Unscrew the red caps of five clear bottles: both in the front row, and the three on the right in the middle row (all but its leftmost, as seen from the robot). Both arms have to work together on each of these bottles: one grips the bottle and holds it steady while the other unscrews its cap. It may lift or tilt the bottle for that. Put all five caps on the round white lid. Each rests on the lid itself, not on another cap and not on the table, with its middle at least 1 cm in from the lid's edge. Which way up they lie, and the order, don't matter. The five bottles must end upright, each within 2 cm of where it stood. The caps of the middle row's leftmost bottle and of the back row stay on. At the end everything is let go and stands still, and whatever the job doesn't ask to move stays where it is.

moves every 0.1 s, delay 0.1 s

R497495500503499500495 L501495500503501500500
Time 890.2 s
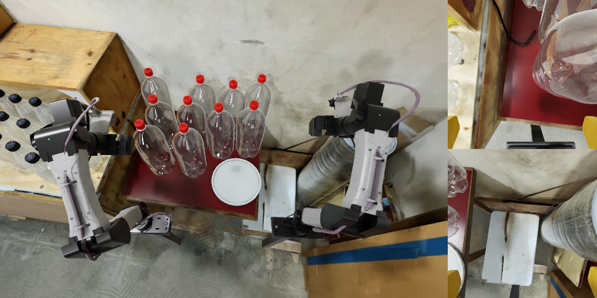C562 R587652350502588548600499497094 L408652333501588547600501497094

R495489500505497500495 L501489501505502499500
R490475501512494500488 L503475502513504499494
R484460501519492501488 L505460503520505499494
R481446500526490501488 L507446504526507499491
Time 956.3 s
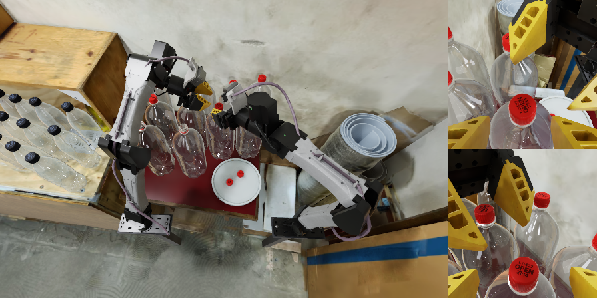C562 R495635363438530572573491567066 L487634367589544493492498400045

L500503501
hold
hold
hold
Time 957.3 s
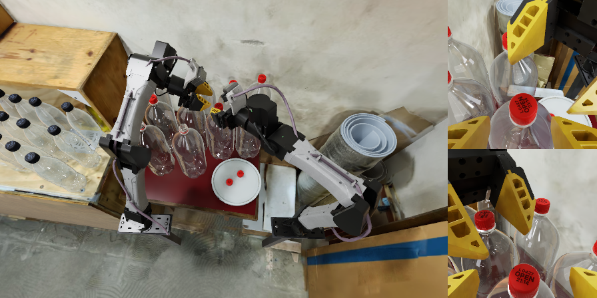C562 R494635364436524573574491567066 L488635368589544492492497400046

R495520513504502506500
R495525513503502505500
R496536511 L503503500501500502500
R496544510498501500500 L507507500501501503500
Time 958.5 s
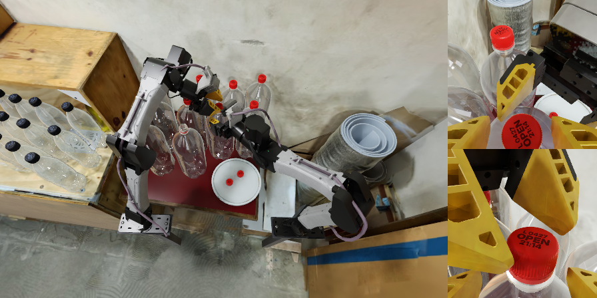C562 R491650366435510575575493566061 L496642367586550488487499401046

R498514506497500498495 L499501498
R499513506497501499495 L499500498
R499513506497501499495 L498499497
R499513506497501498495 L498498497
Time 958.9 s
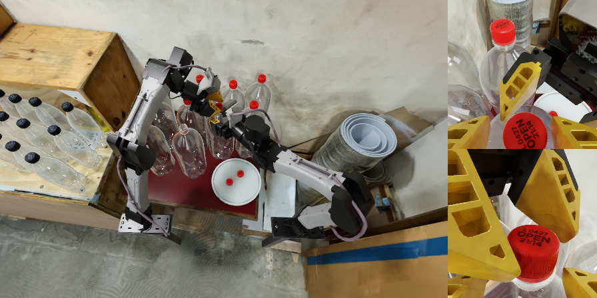C562 R491650366435510575575493566055 L496643367585550488487498401046

R499512506498501498495 L498497497
R499509505498500499495 L498494496
R500508504498500499495 L499493497
R500507504499501499495 L499496498
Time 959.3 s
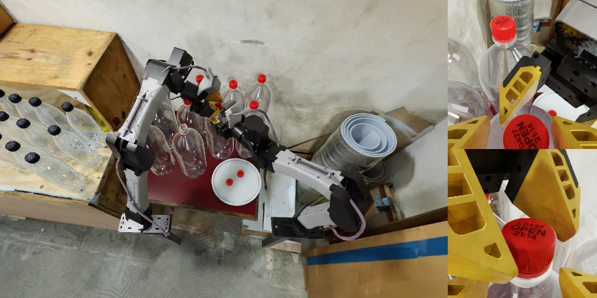C562 R491652367435511575575494566050 L496643367585551489488497401046

R500507503499501499495
R499507502499500498508
R499507501
R499507501
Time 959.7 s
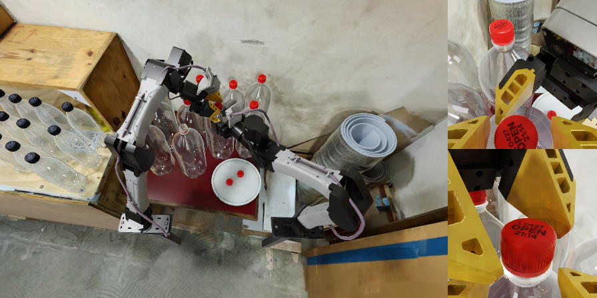C562 R491652368435510575575494565049 L496642366585551489488498401046

R500506501
R500506501
R500506501
R500505501
R500505501
R500504501
R500505500
R500504500
R500504500
R500504500
R500504500
R500504500
R500504500
R500504500 L501500500500500500494
R500504500 L501500500500501500494
R500504500 L500500500500501500488
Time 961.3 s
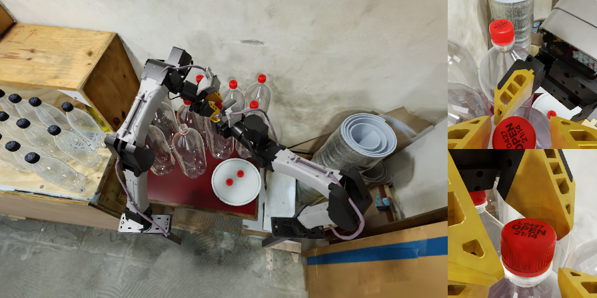C562 R491652368435510576575494565049 L496642366585551489488498401042

R500504500 L501500501501501500488
R500504500 L502502501500501499488
R501504501 L502502500499501499490
R501504501 L502501501498500499491
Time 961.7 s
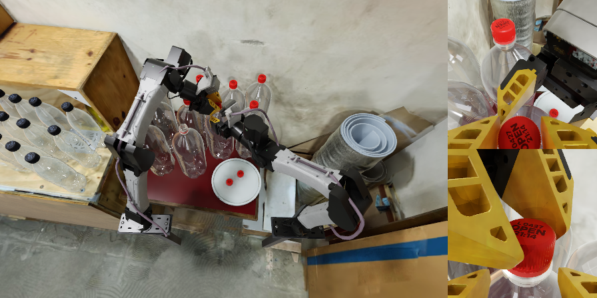C562 R490652368434510575574493567049 L495642367585552490489499401030

R501504501 L502500503497499499494
R501504501 L502499503497497499494
R501504501 L502499502497495499504
R501504500 L501499502497492500500
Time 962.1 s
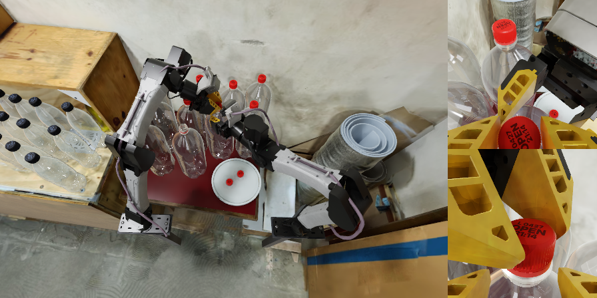C562 R491651368435510575575493566049 L496642367585551490490499401030

R499504498 L499500499497490501500
R498505498 L499500499498487502500
R498505498 L498501499498486503500
R498505497 L497501499497484503500
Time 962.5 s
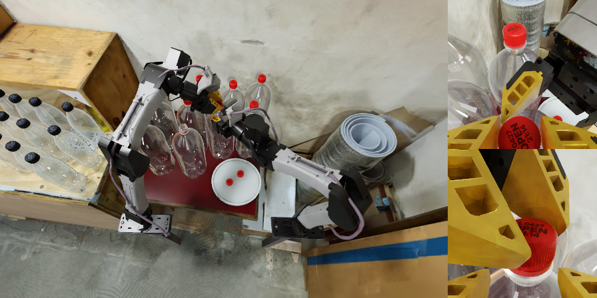C562 R491651369435510576575493565049 L496642368587549497497499400030

R498505497 L497501499497483503500
R497505497 L497501499497480503500
R498505498 L497501500497478503500
R499505499 L496501500497478503500
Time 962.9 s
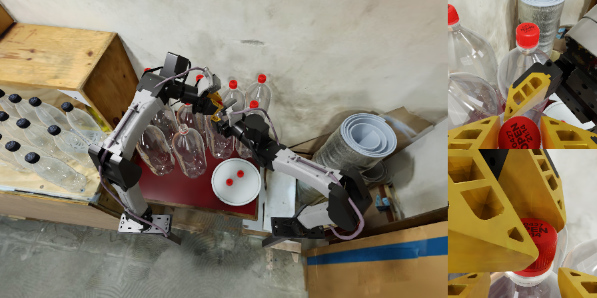C562 R491651369435510576575493565049 L496642369586550510512499401030

R500504499 L496501499498478502500
R500504499 L497500499498482501500
R500505499 L497500498498486501500
R500504499 L497502497498491501520
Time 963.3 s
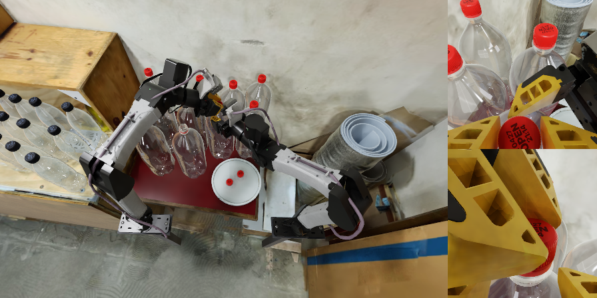C562 R491651369435510576575493565049 L496642369583551524529499404030

R500504499 L498503496499495501520
R500504499 L496502497500498501512
R500504499 L493499500501500500500
R500504499 L492498500502505500505
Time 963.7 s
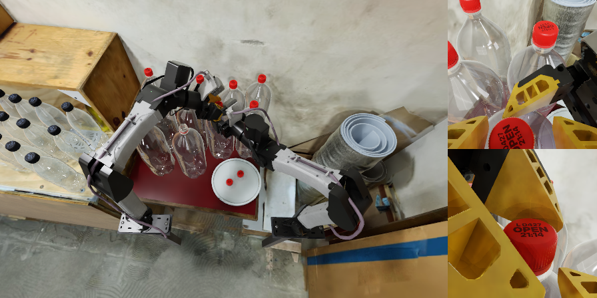C562 R491651369435510576575493565049 L497643368582552525530497405048

R500505499 L494497498502511500505
R500504499 L494495501503515500506
R500504499 L497495504504517499500
R500504499 L498495504505517498500
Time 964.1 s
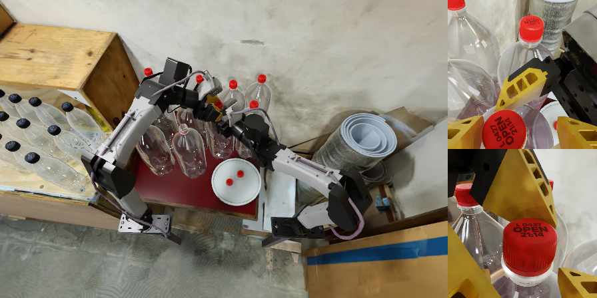C562 R491651369435510576575493565049 L496643366584553514519494402055

R500504499 L498495504506516498500
R500504499 L498494503506514497495
R500505499 L498495504507513497495
R500504499 L497496504506511498494
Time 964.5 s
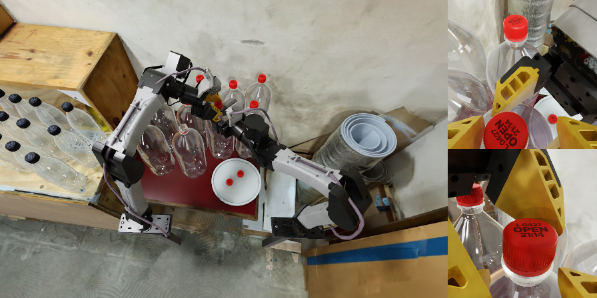C562 R491651369435510576575493565049 L496643366585552499503494400053

R500504499 L497497505505510498500
R500504499 L497498506505508499500
R500504499 L497498506504507498500
R500504499 L497498506504505499500
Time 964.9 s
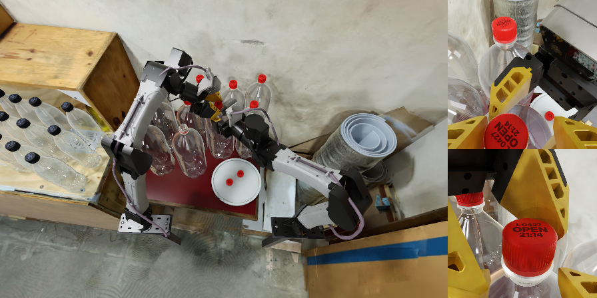C562 R491651369435510576575493565049 L496643366585552490492495400049

R500504499 L496499506503503499500
R500504499 L497500506503501499500
R500504499 L496500506
R500504499 L496501506
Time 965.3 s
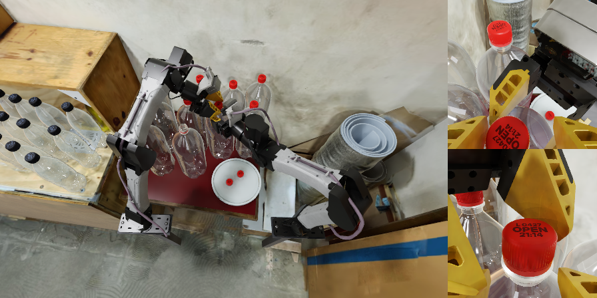C562 R491651369435510576575493565049 L496642366585551487487497401049

R500504499 L496501506
R500504499 L497501505
R500504499 L498501503
R500504499 L499501502
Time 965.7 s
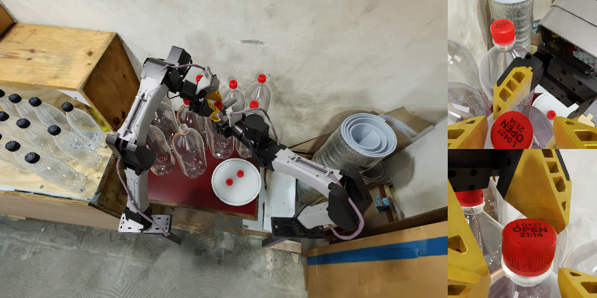C562 R491651369435510576575493565049 L495642367585551488488497401049

R500504499 L500501502
R500504499
R500504499
R500504499
R500504500
R500504500
R500504500 L500500500500500500494
R501504500 L500500500500500500494
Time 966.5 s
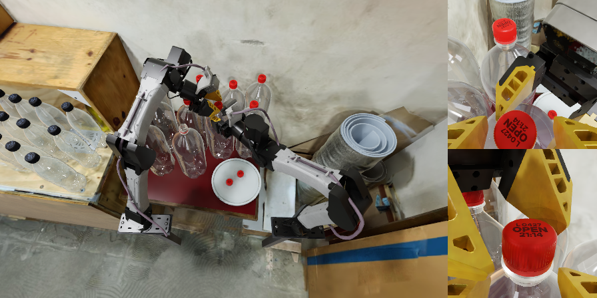C562 R491651369435510575575493566049 L495642367585551489488497401048

R501504500 L500500500501500500488
R501504500 L500500500500500500488
R501504500 L501500498499499501488
R501504500 L502500497499499501488
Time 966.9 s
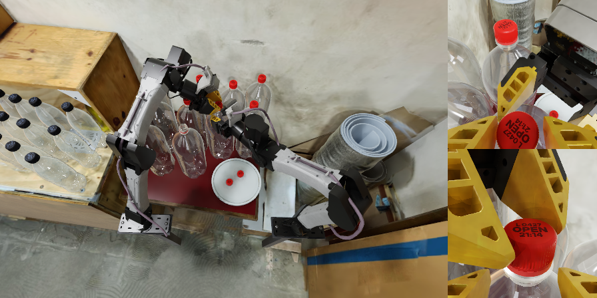C562 R491651368435510575575493566049 L495642368586551489488498401032

R501504500 L502499496498497501490
R501504500 L503499495498495501491
R500504500 L502499495498493502494
R500504499 L500500494498491503504
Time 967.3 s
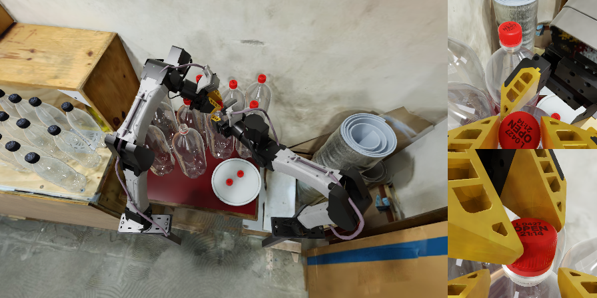C562 R492651369436510576576493564049 L496642369587549491491498400029

R499504499 L498500495498488503500
R499504499 L498500495498486504500
R499504498 L498500496497484504500
R499504498 L497500496497483504500
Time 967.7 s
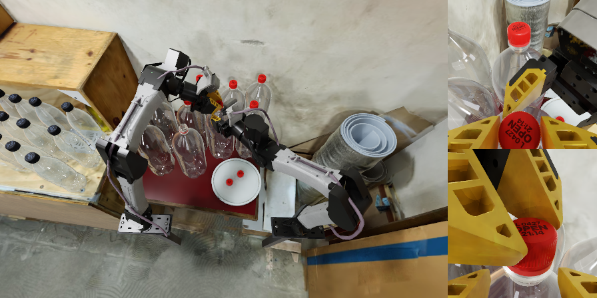C562 R492651369437510577577494564049 L496642369587549500500499400029

R499504498 L497501496497481503500
R499504498 L497501496497479503500
R499504498 L497501496497478503500
R499504498 L496500496496478502500
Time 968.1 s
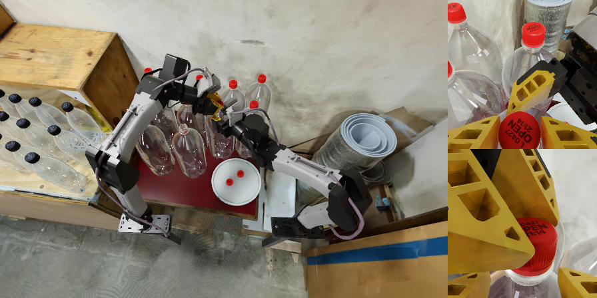C562 R492651369437510577577494564049 L496642369586550514516500401029

R499504498 L496500495497482502500
R499504498 L497500494497486502500
R499504498 L497502493498491501520
R499504499 L498503493499495501520
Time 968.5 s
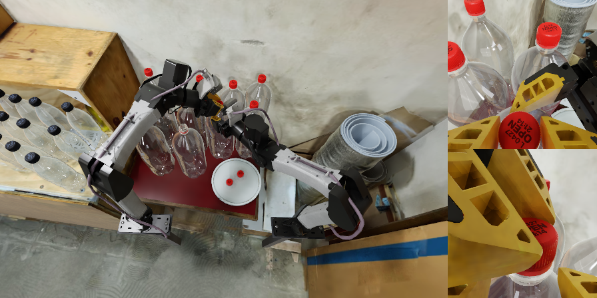C562 R492651369437510577577494564049 L496642370582551526531499405033

R499504499 L497502493499499501513
R499504499 L497498493500502500500
R499504499 L498497493501508500505
R499504499 L500496492501514500500
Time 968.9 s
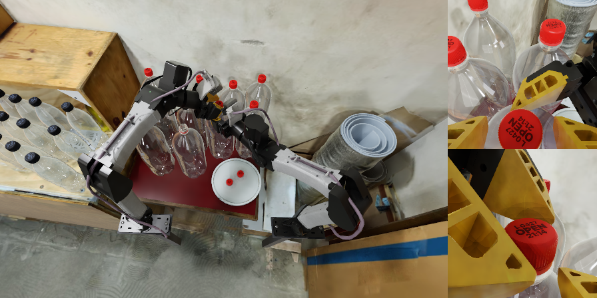C562 R492651369437510577576494564049 L495643369582552526532498405050

R499504499 L500493496503518499506
R499504499 L502493498504520498500
R499504499 L503493496504520498500
R499504499 L503493496504519497500
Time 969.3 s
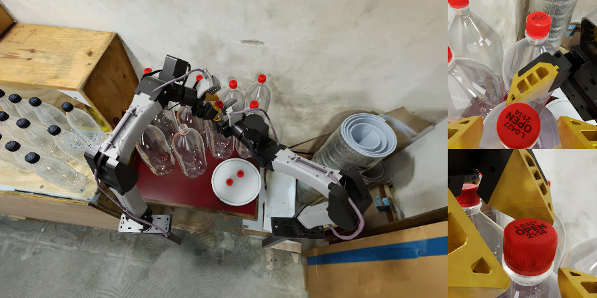C562 R492651369437510577576494564049 L495644369584553512517495402057

R499504499 L503492496505517497494
R499504499 L502493496505516497494
R499504499 L502494496505514497494
R499504499 L502494497505513497500
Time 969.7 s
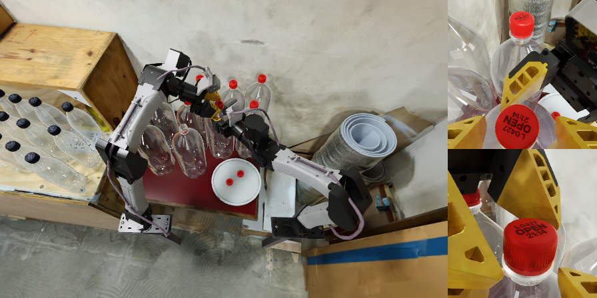C562 R492651369437510577576494564049 L495643368585553499502495400051

R499504499 L502495497504511497500
R499504499 L502495498503509497500
R499504499 L501496498502507498500
R499504499 L501497498502505498500
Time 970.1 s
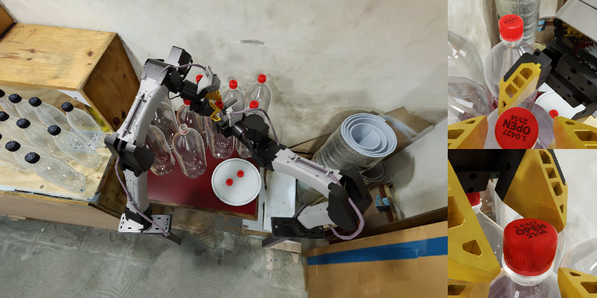C562 R492651369437510577576494564049 L495643368585552491492496400049

R499504499 L501497499502503498500
R499504499 L500497498
R499504499 L500498498
R499504499 L500498498
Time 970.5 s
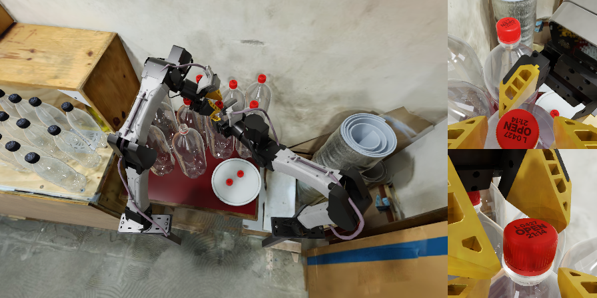C562 R492651369437510577576494564049 L496642368585551490489498401049

R499504499
R499504499
R499504499
R499504499
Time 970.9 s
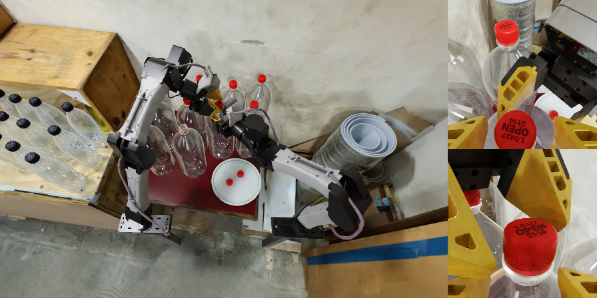C562 R492651369437510577576494564049 L496642368585551489488498401049

R499504499
R499504499
R499504499
R499504499
R499504499
R499504499 L500501500500500500494
R499504499 L500501500500500500494
R499504499 L500501500500500500488
R499504499 L500501500500500500488
R499504499 L500500499500500501488
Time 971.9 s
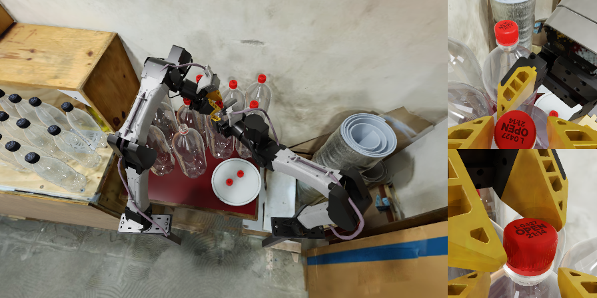C562 R492651369436510576576493564049 L495642368585551489489498401037

R500504499 L501499498499499501488
R500504499 L503498497499498501490
R500504500 L504498496499496501491
R500504500 L503498496499493501494
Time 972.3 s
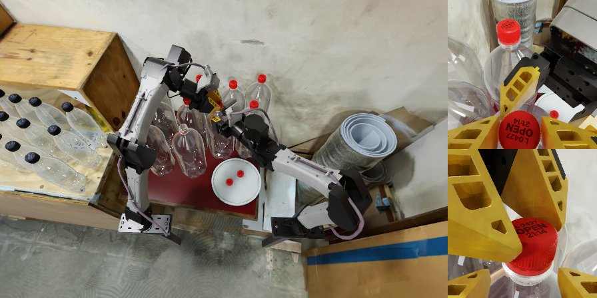C562 R491651369436510576576493565049 L495642368586550490490498401030

R500504499 L500498496499490502504
R499504498 L499499496498488503500
R499504498 L499499496498487503500
R499504498 L499499496498485503500
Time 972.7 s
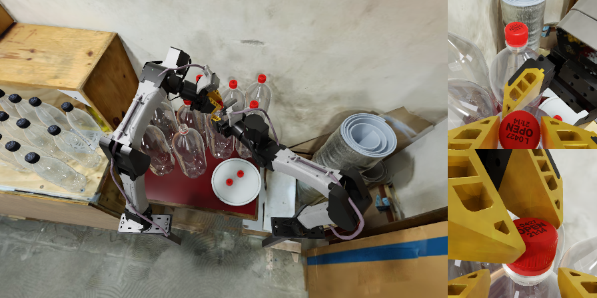C562 R492651369437510577577493564049 L496642369587549496497498400030

R499504498 L499499497498484503500
R499504498 L499500496498483504500
R499504498 L498500496498482503500
R499504498 L499499496498485503500
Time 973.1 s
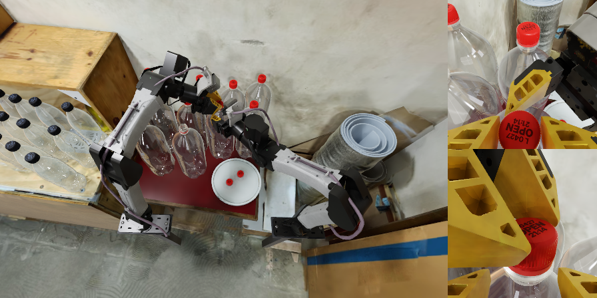C562 R492651369437510577577493564049 L496642369586550508510498401030

R499504498 L499499495498488502500
R499504498 L499500495499492502519
R499504498 L499502495500495501519
R499504499 L498501496501499501514
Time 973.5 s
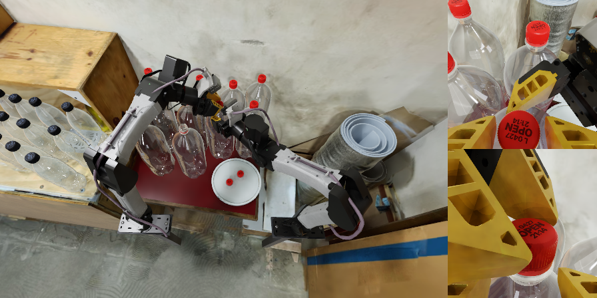C562 R492651369437510577576493564049 L496643369585551515520497402042

R499504499 L497497497501501501500
R499504499 L498494496502506500507
R499504499 L501491497503511499506
R499504499 L502491501505514498500
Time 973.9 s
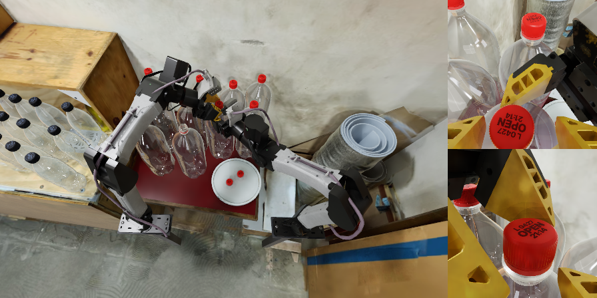C562 R492651369437510577576493564049 L495643368584552512517495402054

R499504499 L502495503505515499500
R499504499 L502496502505514499494
R499504499 L502495501506513498494
R499504499 L501494501505510497494
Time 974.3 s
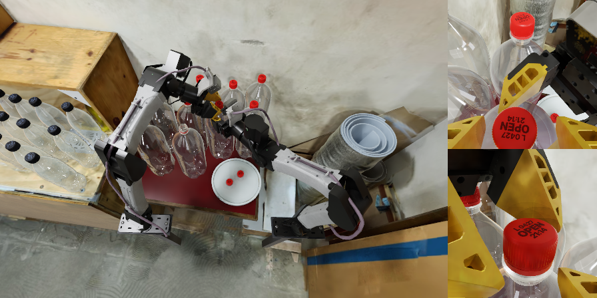C562 R492651369437510577576493564049 L496644368585553500504493400052

R499504499 L501494501505507497500
R499504499 L501495501504504498500
R499504499 L500496500503502499500
R499504499 L500496500
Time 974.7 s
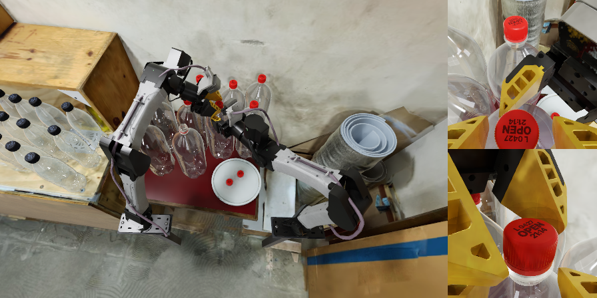C562 R492651369437510577576493564049 L496643368586552496497496400048

R499504499 L500497500
R499504499 L500498500
R499504499
R499504499
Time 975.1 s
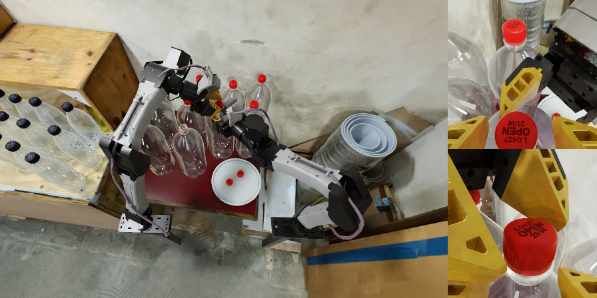C562 R492651369437510577576493564049 L496642368586551496496498400048

R499504499
R499504499
R499504499
R499504499
R499504499
R499504499
R499504499 L500500500500500500494
R499504499 L500500500500500500494
R499504499 L500500501500500500488
R499504499 L500500501500500500488
R499504499 L501500499500499500488
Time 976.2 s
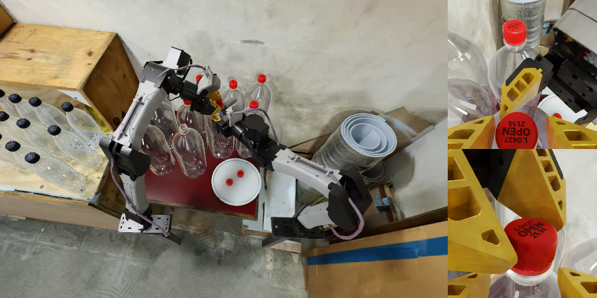C562 R492651369436510577576493564049 L496642368586551496496498400035

R499504499 L502499497499498500488
R500504499 L502499496499496501490
R500504499 L502499495498493501494
R499504499 L501499496499490502494
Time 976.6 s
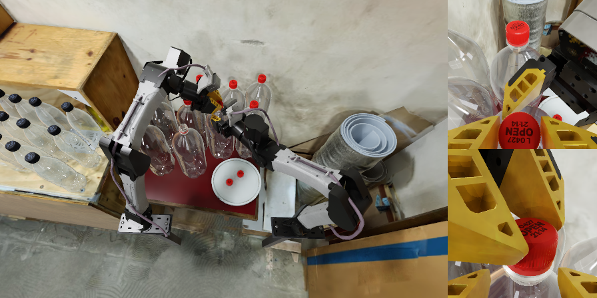C562 R492651369437510577576493564049 L496642369586550497498497400030

R499504499 L499499497499487502494
R499504498 L499500497500486503504
R498504498 L499500496499485503500
R498504498 L499501496499487503500
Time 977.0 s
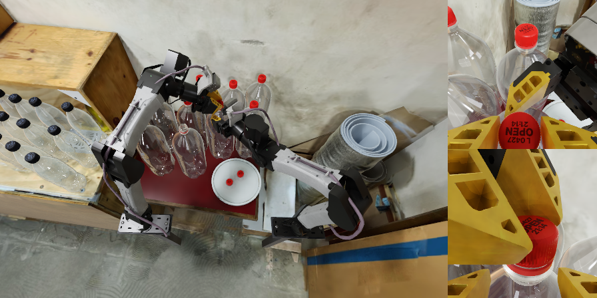C562 R492651369437510577577493564049 L496642369587550506508498400030

R498504498 L499501496499490502500
R498504498 L499501495499493502500
R498504498 L499500495500496502500
R498504498 L499497495500497502500
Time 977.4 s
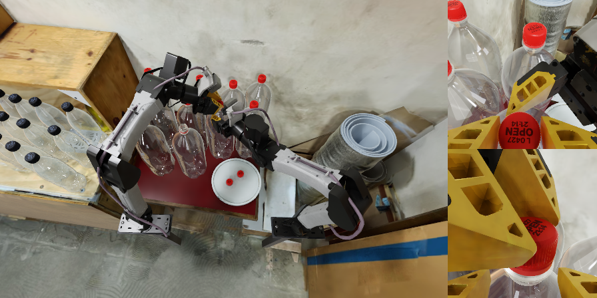C562 R492651369437510577577493564049 L496642370586550512515497401030

R498504498 L499495495501497501500
R498504498 L499495495
R499504498 L499495495
R499504498 L499495495
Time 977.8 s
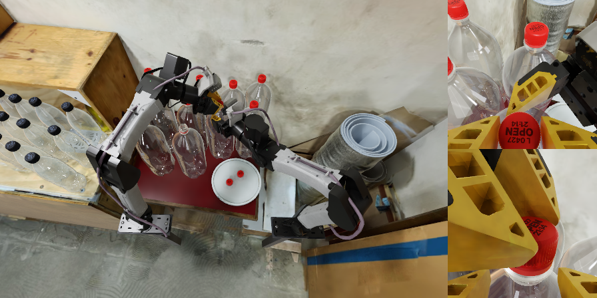C562 R492651369437510577577493564049 L496642370585551513517497401030

R499504498 L499495495
R499504498 L499495495
R498504498 L499495495
R499504498 L500496495
